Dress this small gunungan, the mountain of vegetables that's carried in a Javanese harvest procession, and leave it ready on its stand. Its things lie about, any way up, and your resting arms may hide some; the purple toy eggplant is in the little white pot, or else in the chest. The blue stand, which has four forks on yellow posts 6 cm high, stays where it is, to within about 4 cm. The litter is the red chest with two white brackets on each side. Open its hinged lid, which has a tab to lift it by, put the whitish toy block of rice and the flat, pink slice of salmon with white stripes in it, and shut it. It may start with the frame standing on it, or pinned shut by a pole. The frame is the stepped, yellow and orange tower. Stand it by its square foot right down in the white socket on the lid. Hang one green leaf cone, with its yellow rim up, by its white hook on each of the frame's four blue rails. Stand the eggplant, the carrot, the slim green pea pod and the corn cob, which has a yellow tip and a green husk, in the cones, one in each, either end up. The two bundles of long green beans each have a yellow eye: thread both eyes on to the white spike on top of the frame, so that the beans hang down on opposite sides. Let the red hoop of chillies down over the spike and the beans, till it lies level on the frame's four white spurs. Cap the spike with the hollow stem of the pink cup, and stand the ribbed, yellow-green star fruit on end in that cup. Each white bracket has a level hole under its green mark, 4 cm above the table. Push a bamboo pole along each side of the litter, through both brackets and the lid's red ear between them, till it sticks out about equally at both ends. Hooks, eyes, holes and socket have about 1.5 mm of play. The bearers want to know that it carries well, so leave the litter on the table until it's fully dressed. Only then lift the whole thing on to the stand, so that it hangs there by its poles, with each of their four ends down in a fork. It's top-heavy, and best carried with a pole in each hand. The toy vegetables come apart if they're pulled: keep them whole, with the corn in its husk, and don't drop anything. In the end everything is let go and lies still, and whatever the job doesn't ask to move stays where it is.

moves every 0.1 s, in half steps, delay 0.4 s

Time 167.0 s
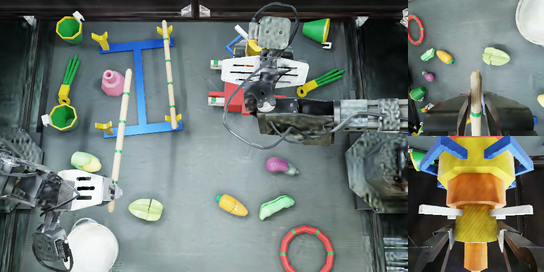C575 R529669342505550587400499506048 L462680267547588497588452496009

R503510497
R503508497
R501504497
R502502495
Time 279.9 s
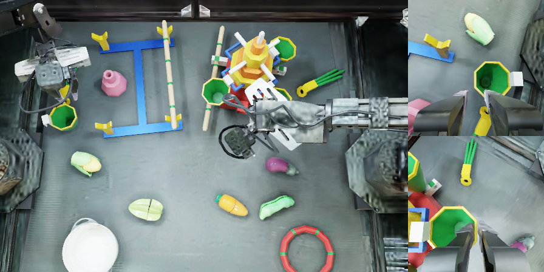C575 R549697317533589532558508419004 L423706323507586449593513534019

hold
R500506500
R503510501498500501498
R503512501
R503508501
R502504499
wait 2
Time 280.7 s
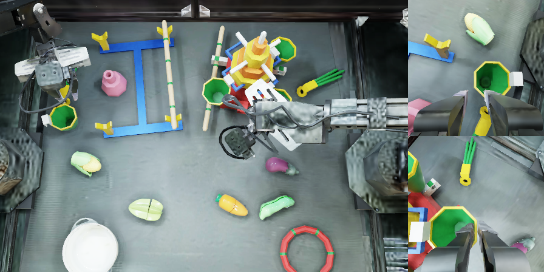C575 R549698317533589532558507419004 L423706323507586449593513534019

hold
R502502499500500500514 L500506496
R500500500501500502510 L502510495
R500500500501500502507 L503524486
L506536478
R497494499 L506540473
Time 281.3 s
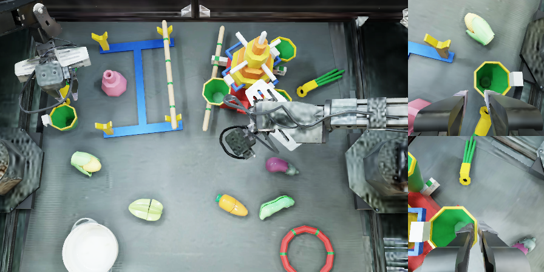C575 R549698317533589532558507419006 L423707323507586449593513534019

R495490498 L503540472
R491478495 L502530480
R485468491 L503522486
R485470491 L501512491
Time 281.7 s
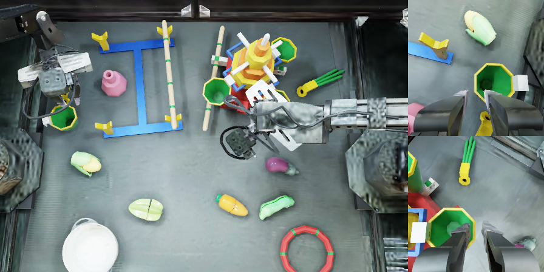C575 R549699317533589532558507419013 L424712320507586449593513534019

R483472490 L501506493
R483470490 L500502496
R483470490
R483472492
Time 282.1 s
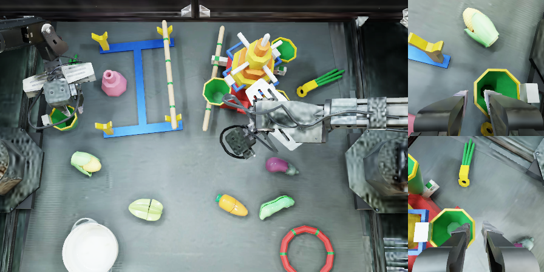C575 R549696316535588531557507418013 L424716318507586449593513534019

R485476491
R488482492
R486480493
R486478493
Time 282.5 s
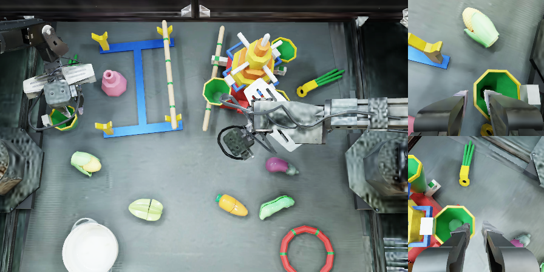C575 R548693315535588531557507418013 L424716318507586449593513534019

R486478493
R486480493
R489484494
R489486496
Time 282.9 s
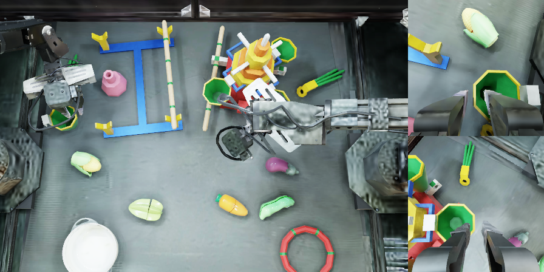C575 R547692314535588531557507418013 L424716317507586449593513534019

R492488497
R490488498
R492492497
R493492499
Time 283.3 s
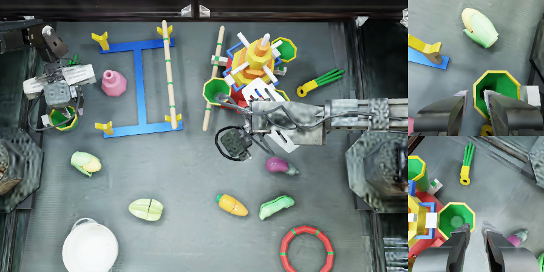C575 R547691314535588531557507418013 L424716317507586449593513534019

R495492498
R495492498
R495492498
R495492498
R495492498
R495496498
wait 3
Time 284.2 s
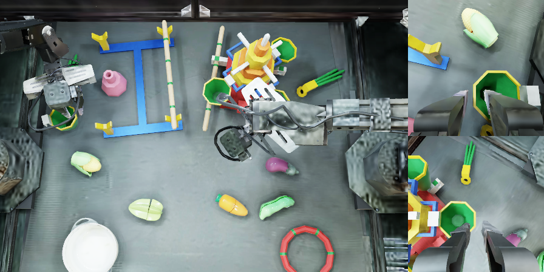C575 R546690314533589532557508418013 L424716317507586449593513534019

hold
L500500500499500498481
L501500502500500500481
L503500501500498500493
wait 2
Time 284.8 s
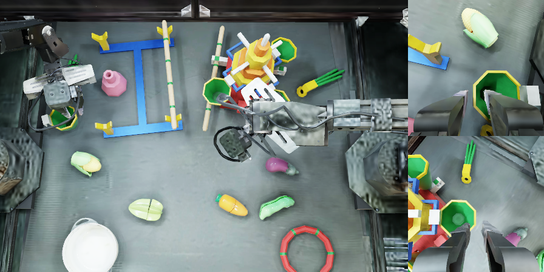C575 R546689313533589532557508419013 L424716317507586449593513534013

hold
hold
hold
hold
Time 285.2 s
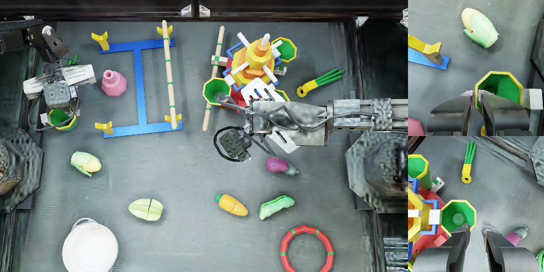C575 R546689313533589532557508419013 L424716317507586449593512534004

hold
L500480500
L500460500
L502444504
L503440507
L503458507
L503478507
L503490507
L504492509
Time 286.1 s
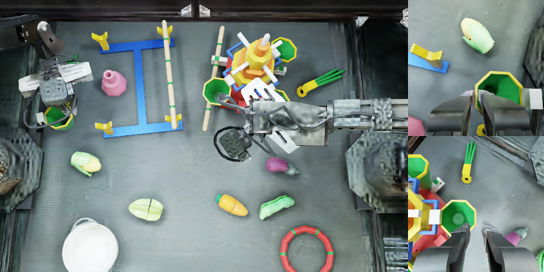C575 R546689313533589532557508419013 L424710316507585448593514534004

L504494509
L504494509
L504494509
L504494509
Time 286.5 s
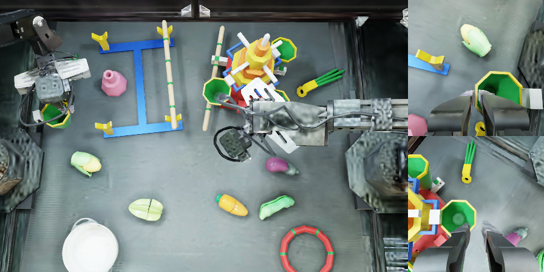C575 R546689313533589532557508419013 L424707316507585448593514534004

L504494509
L504494509
L504494509
L502496506
L502498504
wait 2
R503498481496514495540 L519484520505488502497
R507494460492526492540 L540470537508474503497
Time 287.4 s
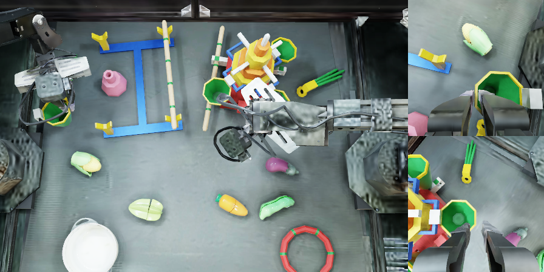C575 R546689313533589532557508419013 L424706317507585448593513534004

R506498463492524491527 L538472534507478501497
R507504460493526490507 L544470531505478502497
R509508455495532489500 L552466534506472504497
R509508459495526489500 L546470530506476504497
R501524461497526488500 L550470531505478502497
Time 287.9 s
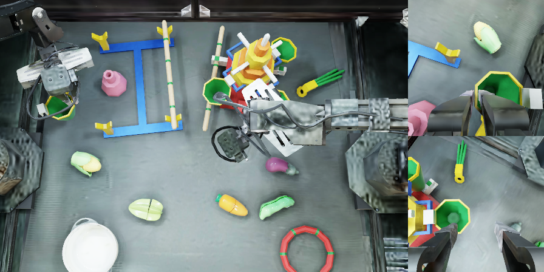C575 R546688309537589525549504413053 L429703322511588453588513545004

R493542459496530486500 L556468535505474502497
R491544463497526488500 L555472531505476502497
R486554467497524488500 L558474529505478502497
R480568469499526487500 L565474529506478504497
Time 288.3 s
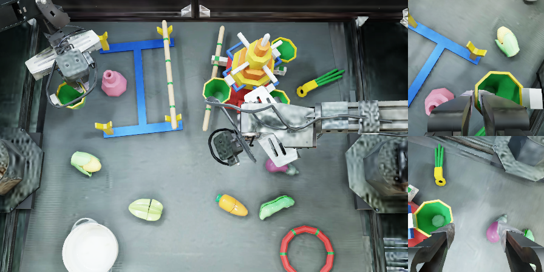C575 R547689302545588516533500406053 L436697328516590459579513559004

R477578471499528487500 L569472529508476503497
R485554480498518490500 L547482519504486500497
R489548485500518489500 L552486519504484500497
R489554485502522488500 L565486524505478502497
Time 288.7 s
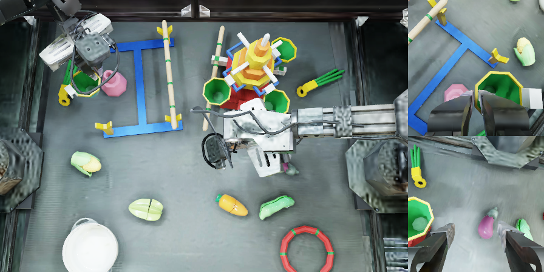C575 R545698296553585507517498401053 L446692334520592465568513572004

R487564486502528488500 L580482524507476501497
R493552490503530488500 L586484524509476501497
R498538496504530485500 L587488526509474501497
R501528497504528485500 L582488524509476501497
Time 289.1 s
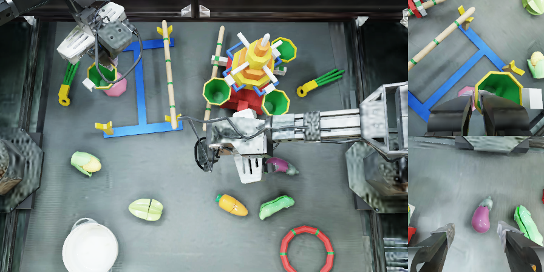C575 R542708293558582501505497400053 L455689338522593470557513581004

R503516501502518490500 L581490526508474499497
R503508501500510496500 L584492527509470496497
R505504502500506496500 L567494524507476497497
R504502500 L564494527507472495497
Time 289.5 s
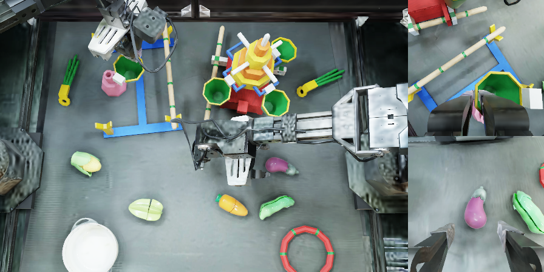C575 R540715291563578493488500401053 L469687342524595477542511590004

R503502503 L566494533507466495497
R503502503 L566490541508462492497
R503502503 L562492543508462492497
R505502502 L555490546508460492497
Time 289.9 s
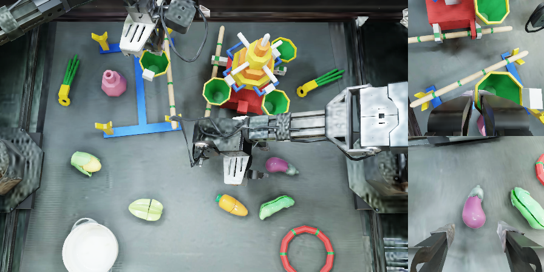C575 R540716290564577491485501401053 L480687346527595485525508596004

R505502502 L548490547506460493497
R503502503 L546488548505460491497
R505502502 L546488546505460491497
L547490543504460489497
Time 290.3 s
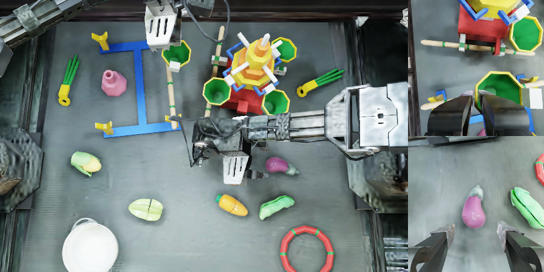C575 R540716290564576491485501401053 L490687354531595495499506600004

L550492540506460489497
L552492534507462491497
L550490524505470491497
L545492518505476491497
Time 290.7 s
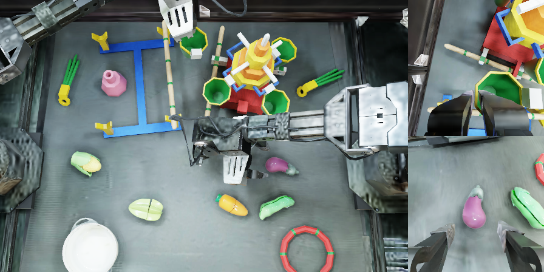C575 R540716291564576491485501401053 L497688361534594504473506596004

L536490513505480491497
L531488511506484493497
L527488508506488493497
L524486505506492493497
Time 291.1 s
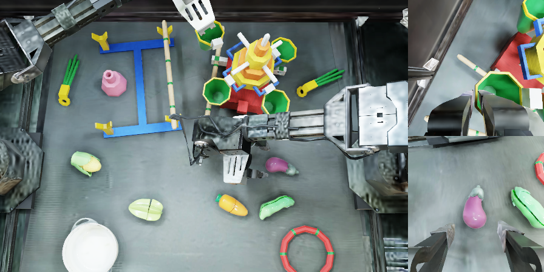C575 R540716291564576490484501401053 L504689366535593512453507588004

L521486504504492494497
L520484507504492494497
L521486504504494494497
L519486505506494493497
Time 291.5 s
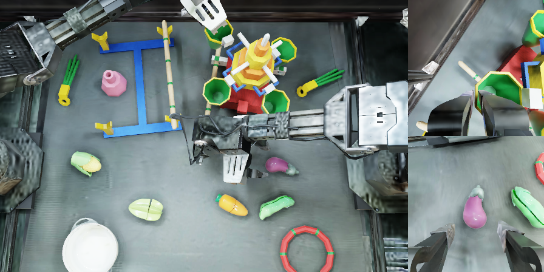C575 R540716291564576490484501401053 L508691367535593515445507583004

L514484503505496496497
L512482503505498496497
L509482501505500496497
L507482501505500496497
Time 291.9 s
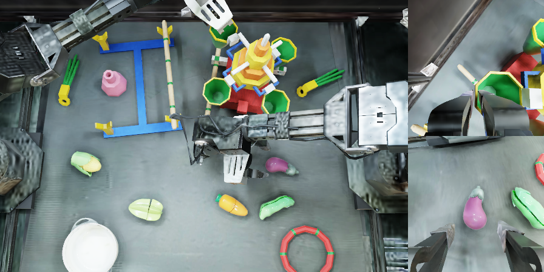C575 R541716291564576490484501401053 L510691368535592517441508580004

L507482501505500496497
L507482501505500496497
L507482501505502496497
L507482501505502496497
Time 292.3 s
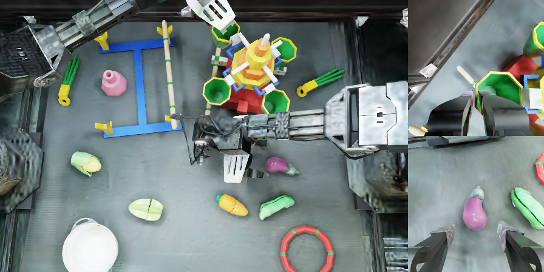C575 R541716291564576490484501401053 L510691368535592517440508579004

L507482501505502496497
L507482501505500496497
L507482501505500496497
L507482501505502496497
L508482499505502496497
L507482501505502496497
L508488499507502495497
L506494499508502494497
L503498497510502493497
L501486497508502492497
L505474496508502492497
L504468498506502493497
L502468499507502495497
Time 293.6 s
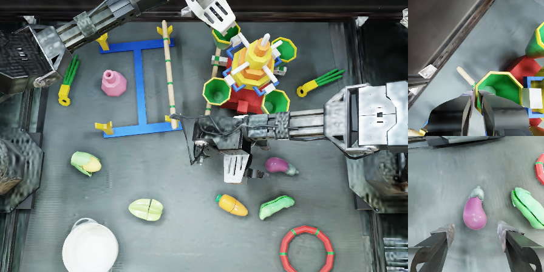C575 R541716291564576490484501401053 L511695369535592519440507579004

L502468499507502495497
L502468499507502495497
L504466498507502495497
L504466498504502494497
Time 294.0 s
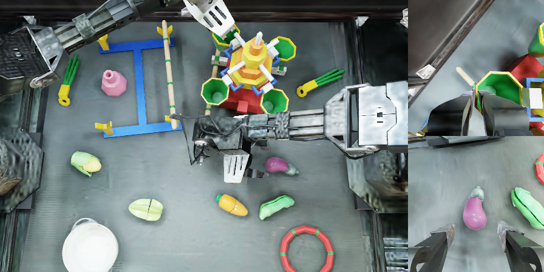C575 R541716291564576490484501401053 L511696368536591519440507580004

L502466499504502494497
L504466498506502493497
L503466501507502495497
L503466501507502495497
L503464501507502495497
L503466501507502495497
L503464501507502495497
L504464500507502495497
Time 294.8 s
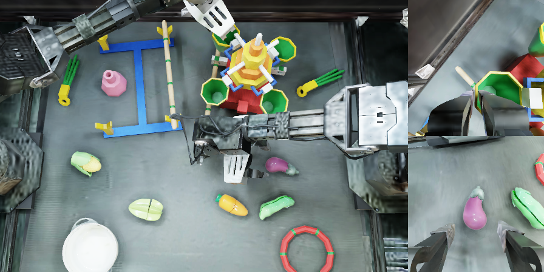C575 R541716291564576490484501401053 L511696368536591519440507580004

L505456502508502492497
L506446504509502490497
L508440503511502489497
L508434503512502488497
L507442501511502489497
L507452501509502492497
L504460500508502492497
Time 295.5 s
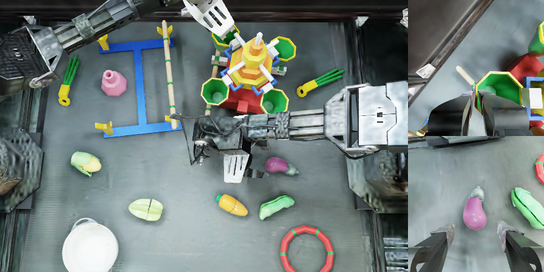C575 R541716291564576490484501401053 L511694368536591520440507580004

L504462500507502495497
L504462498506502493497
L504464498506502493497
L506462499508502492497
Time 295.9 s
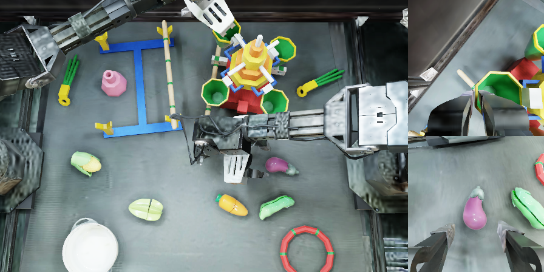C575 R541716291564576490484501401053 L511692369538590521440506580004

L504462500506502493497
L504462498506502493497
L504464498507502495497
L504464498507502495497
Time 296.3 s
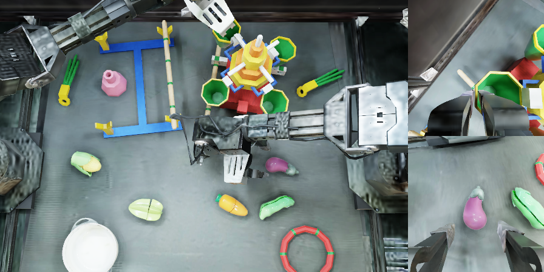C575 R541716291564576490484501401053 L511692369538590522440506580004

L504464498506502493497
L506464499506502493497
L506462499506502493497
L504464498506502493497
L506464499506502493497
L501466497508504488497
L498468494509504481497
L497468497508504483497
L498468501507502491497
L497470503506500493497
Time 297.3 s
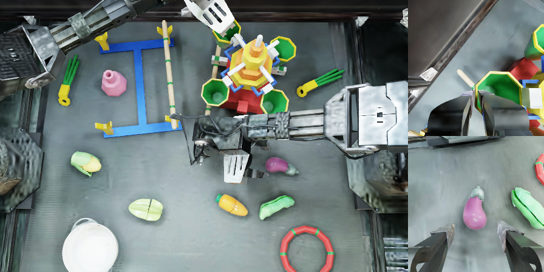C575 R541716291564576490484501401053 L511692368539590521440507580004

L498470505507500495497
L498468505506500493497
L498468505507500495497
L498468505505500496497
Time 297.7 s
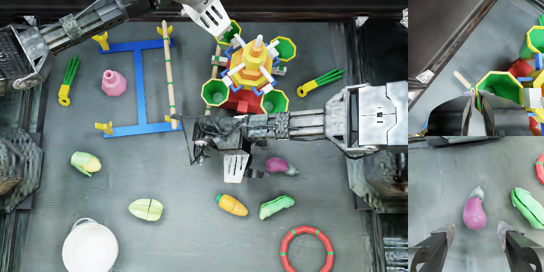C575 R541716291564576490484501401053 L511691367543587522442508581004

L497468503505502496497
L500466504506500493497
L501466506506500493497
L501468506506500493497
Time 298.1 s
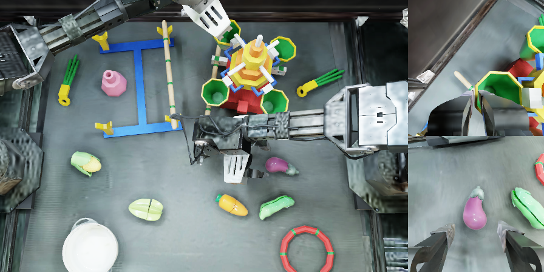C575 R541716291564576490484501401053 L511692367543587522442508581004

L498468505506500493497
L498468505506500493497
L498466505506500493497
L498468505505500496497
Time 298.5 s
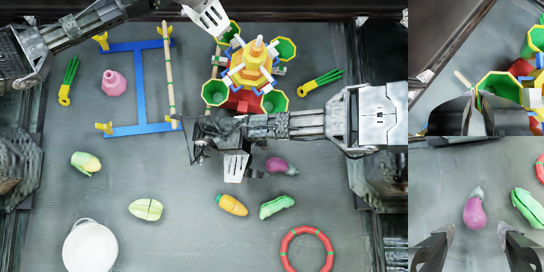C575 R541716291564576490484501401053 L511692367543587522442508581004

L498468505505500496497
L495470509505500496497
L493472514505500496497
L496472515505500496497
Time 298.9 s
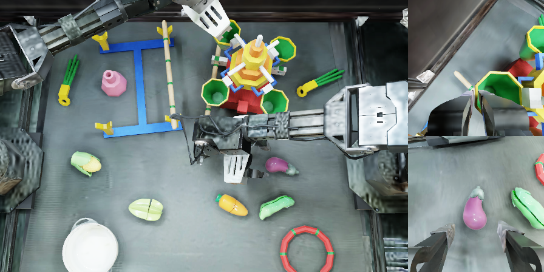C575 R541716291564576490484501401053 L511692367543587522442508581004

L495472513505500496497
L497472512507500495497
L499470513506500493497
L499470513506500493497
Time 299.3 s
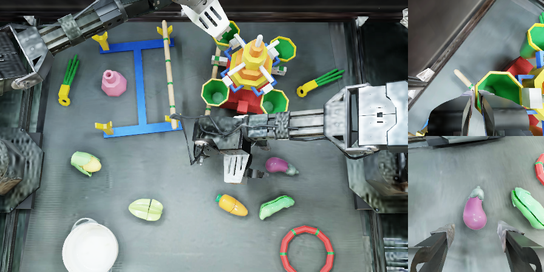C575 R541716291564576490484501401053 L510692367542588522442508581004

L498472512507500495497
L498472512507500495497
L498472512507500495497
L498472512507500495497
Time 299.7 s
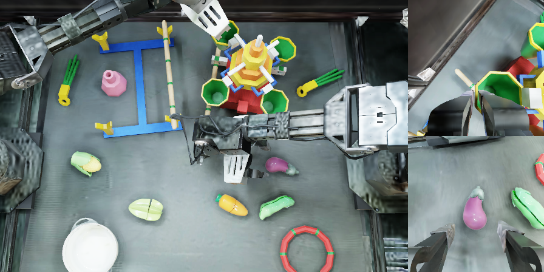C575 R541716291564576490484501401053 L510692367543588522442509581004

L498472512507500495497
L498472512507500495497
L500472511507500495497
L500472511507500495497
L499472509506500493497
L501472513506500493497
L499474513506498493497
L499476513507500495497
L497476512505500496497
L497476512505500496497
L497476512505500496497
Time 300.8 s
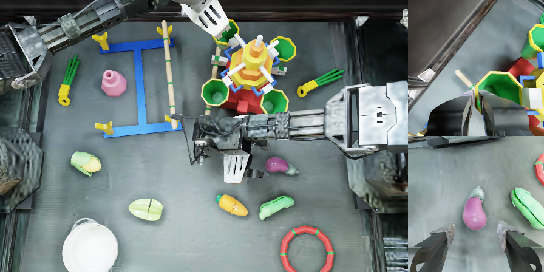C575 R541716291564576490484501401053 L511692367543587522442508581004

L498476512505500496497
L498476512505500496497
L498478512505500496497
L498476512507500495497
L498476512507500495497
L498476512507500495497
L498476512505500496497
L498476510505500496497
L498476510505500496497
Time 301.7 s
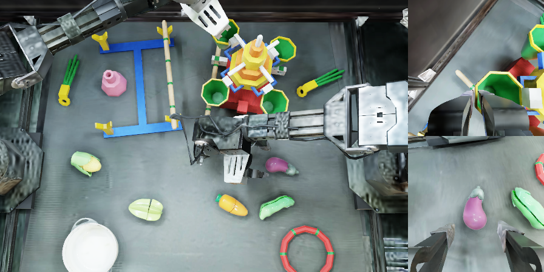C575 R541716291564576490484501401053 L511692368543587522442508581004

L498476512505500496497
L498476512505500496497
L498480512505500496497
L498482512505500496497
L499488513507498495497
L498496512505498496497
L498496510
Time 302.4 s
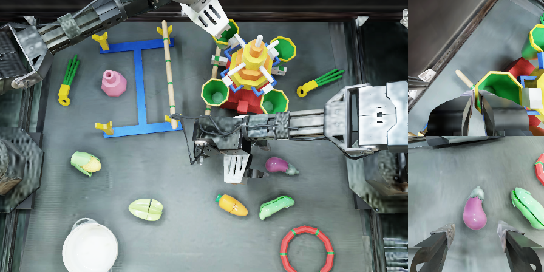C575 R541716291564576490484501401053 L510692368543588522442508581004

L497498508
L496502506
L498502505
L498500505
L500500504
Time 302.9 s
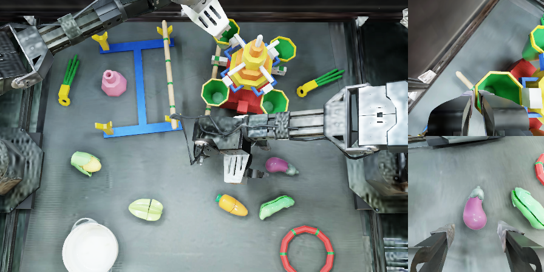C575 R541716291564576490484501401053 L511693368544587523442508581004

L498498505
L498496505
L498494505
L498492505
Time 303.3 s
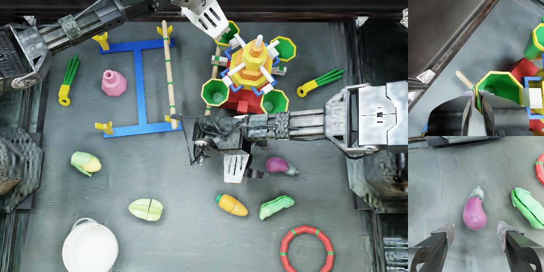C575 R541716291564576490484501401053 L511694368544587523441508581004

L498492505
L498492505
L498492505
L498492505
L498496505
L500494504
L499492503
L499494503
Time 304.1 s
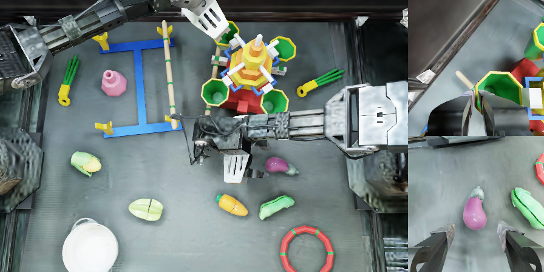C575 R541716291564576490484501401053 L511695368544587524441508581004

L499492503
L500498500
L499504498497500499497
L499504498
L499506498496500500497
L499512498494500501497
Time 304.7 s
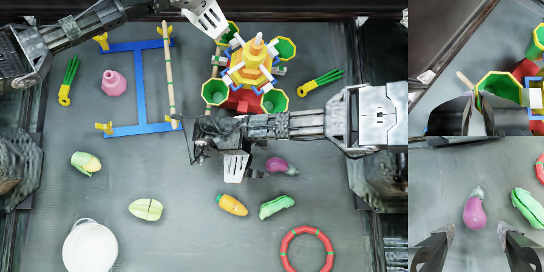C575 R541716291564576490484501401053 L511695368544587524441508581004

L497514499
L497508503
L498504505
L498504505
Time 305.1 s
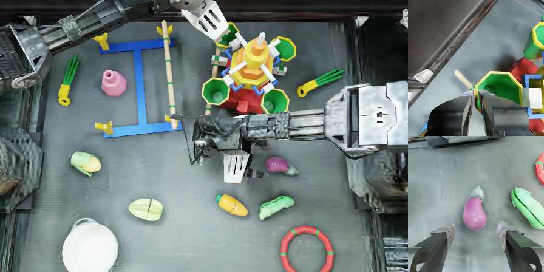C575 R541716291564576490484501401053 L511696367544587522441510580004

L498504505
L498504505
L498504505
L498502505
L498500505
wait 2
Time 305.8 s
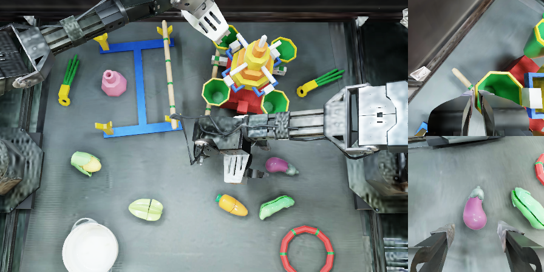C575 R541716291564576490484501401053 L511697367544587521441511580004

hold
hold
R504504498 L500498500500498500514
R507510497 L500498500500498500510
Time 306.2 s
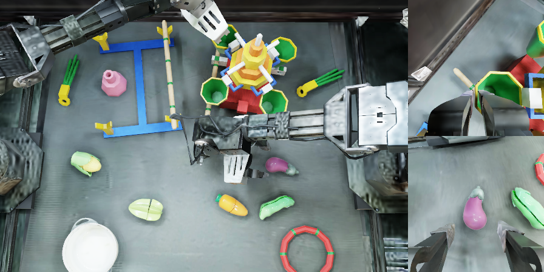C575 R541716291564576490484501401053 L510697368544587521441511580004

R516522497 L500498500500500500506
R526532495
R531536496 L499496498
R531534496 L498492496
R523524497 L493482494
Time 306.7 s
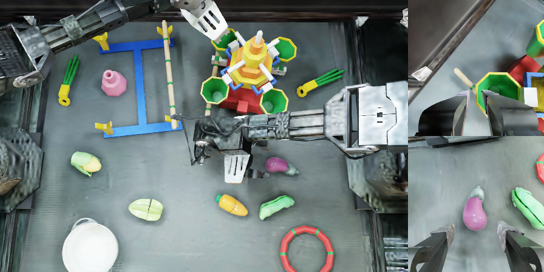C575 R542718291564576490483501401053 L510697368544587521441510580013

R515516496 L488470492
R509508496 L488470492
R506502498 L490462491
L488464492
